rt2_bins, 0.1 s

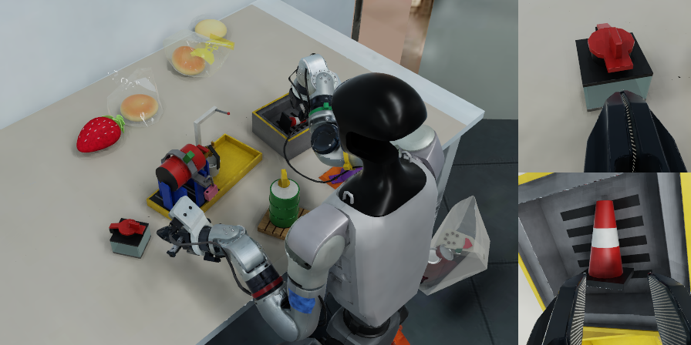R 386 -202 93, 30 -12 -95, -90 29 -32, 36. L 313 250 77, 88 35 -33, 37 -93 0, 0. Camera -424 649 1089, 52 -47 -72, -67 -74 0

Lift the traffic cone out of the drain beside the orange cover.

0 128 128 128 128 128 128 148 128 128 128 128 128 128 255
